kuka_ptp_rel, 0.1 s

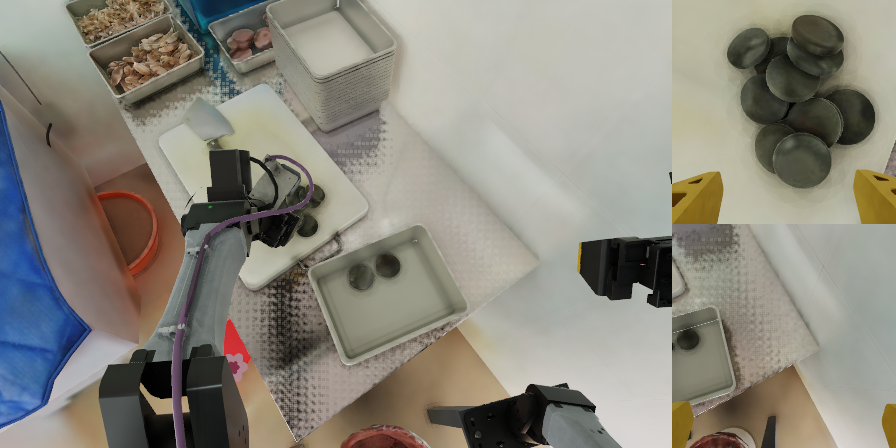R joints -21 58 98 -90 -5 -11, 176 -279 357, 63 -14 -76, -15 -99 5, 93. L joints -9 105 79 -33 12 33, 444 126 111, 46 -28 -84, -68 -72 -13, 63. Camera 93 85 750, 43 -10 -90, -22 -97 0

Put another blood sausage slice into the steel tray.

L: PTP_REL {A1 -0.13, A2 1.45, A3 0.20, A4 -0.03, A5 0.03, A6 -0.09}
L: GRIP(59.4)
